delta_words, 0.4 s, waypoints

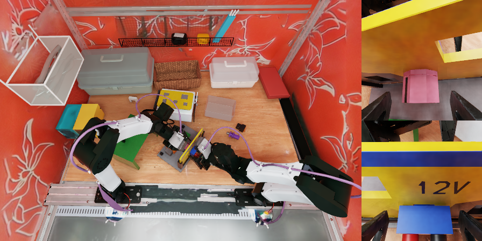R 50 780 299, -71 49 51, 58 -1 82, 69. L 5 777 329, 73 64 -24, -55 33 -77, 55. Camera 845, -2 86 51, 100 2 0

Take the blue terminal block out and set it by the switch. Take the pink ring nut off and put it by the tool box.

R right 2 down 2 near 1 tipaway 0 close 39 L right 0 close 40
